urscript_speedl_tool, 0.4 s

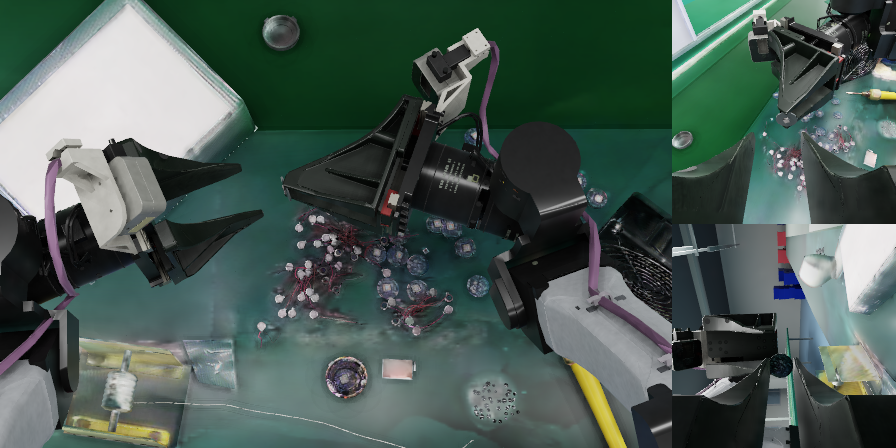R -22 776 268, -94 3 33, 3 100 -1, 19. L -73 757 251, 91 0 42, 42 2 -91, 39. Camera 945, 1 96 29, 100 -1 0

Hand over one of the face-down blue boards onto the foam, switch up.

speedl(in_tool([0.000, -0.002, 0.000, 0.00, 0.01, 0.00]), a=5) # right
rq_move(235) # right
speedl(in_tool([0.000, 0.000, 0.000, 0.01, 0.00, 0.00]), a=5) # left
rq_move(145) # left
